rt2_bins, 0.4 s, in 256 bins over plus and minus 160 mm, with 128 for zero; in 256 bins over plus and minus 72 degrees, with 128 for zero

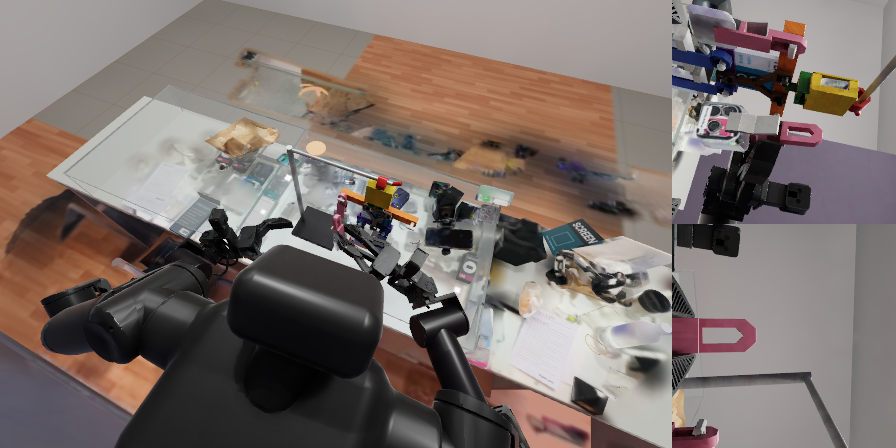R 354 67 244, 20 96 17, 98 -20 -4, 24. L 315 195 178, 42 -90 14, -90 -39 20, 103. Camera 22 -66 894, 46 21 -86, 41 -91 0

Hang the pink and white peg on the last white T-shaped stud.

0 124 96 113 100 90 107 255 126 131 126 133 127 132 0
